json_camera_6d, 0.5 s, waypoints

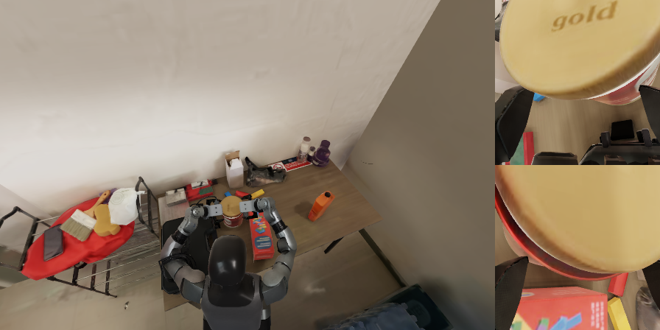R -22 221 1013, -66 27 70, -12 -96 27, 82. L -131 231 1000, 64 13 76, 11 96 -26, 82. Camera 1082, 1 -66 -75
{"right": {"position": [-0.022, 0.221, 1.013], "rotation": [-0.742, -0.095, -0.664, -0.116, -0.957, 0.266], "gripper": 0.082}, "left": {"position": [-0.131, 0.231, 1.000], "rotation": [0.763, -0.251, -0.595, 0.115, 0.959, -0.258], "gripper": 0.082}}

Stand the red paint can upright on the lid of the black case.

{"right": {"position": [-0.055, 0.210, 0.979], "rotation": [-0.669, -0.044, -0.742, -0.183, -0.958, 0.222], "gripper": 0.082}, "left": {"position": [-0.121, 0.217, 0.967], "rotation": [0.722, -0.221, -0.655, 0.094, 0.970, -0.224], "gripper": 0.082}}
